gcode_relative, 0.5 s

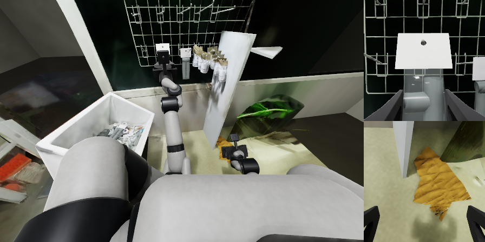R 419 -249 313, 73 -14 -66, -1 -98 20, 89. L 621 144 746, 93 14 33, 14 -99 1, 40. Base. Camera 63 61 918, 70 0 -71, 0 -100 0

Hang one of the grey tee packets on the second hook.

T1 G91 G1 X0.0 Y0.0 Z0.0 A0.0 B0.0 C0.0 S89.3
T2 G91 G1 X5.0 Y2.2 Z-0.6 A0.7 B0.2 C-0.3 S35.1
